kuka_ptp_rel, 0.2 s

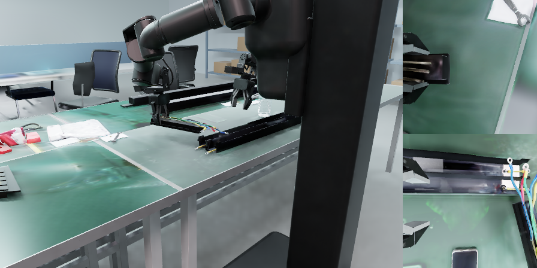R joints -21 -51 58 -143 29 75 74, 263 -131 120, 0 27 -96, 100 -2 0, 61. L joints -72 30 -94 -65 156 37 67, 469 152 65, -9 -1 -100, 25 -97 -1, 42. Camera -633 963 457, 69 -66 -32, -69 -72 0

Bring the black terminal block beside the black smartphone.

R: PTP_REL {A1 -1.56, A2 1.55, A3 1.19, A4 1.40, A5 2.06, A6 0.55, A7 1.86}
R: GRIP(61.9)
L: PTP_REL {A1 1.24, A2 1.61, A3 0.99, A4 -4.52, A5 1.27, A6 -7.01, A7 1.77}
L: GRIP(0.0)
